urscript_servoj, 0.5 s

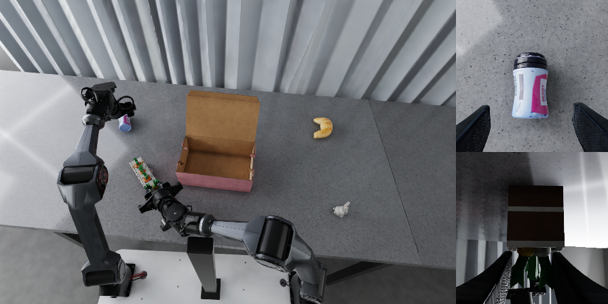R joints 73 118 -82 -79 26 -83, 258 204 68, 66 54 -52, -63 78 2, 34. L joints 7 126 -118 8 58 -16, 545 389 103, 49 18 -85, 35 -94 0, 71. Camera -100 -31 834, 56 -1 -83, 3 -100 3
servoj([1.2717, 2.0562, -1.4271, -1.3724, 0.4582, -1.4522]) # right
rq_move(169) # right
servoj([0.1256, 2.1944, -2.0590, 0.1378, 1.0051, -0.2861]) # left
rq_move(73) # left

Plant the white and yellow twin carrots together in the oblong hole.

servoj([1.2740, 2.0535, -1.4355, -1.3637, 0.4605, -1.4575]) # right
rq_move(151) # right
rq_move(71) # left
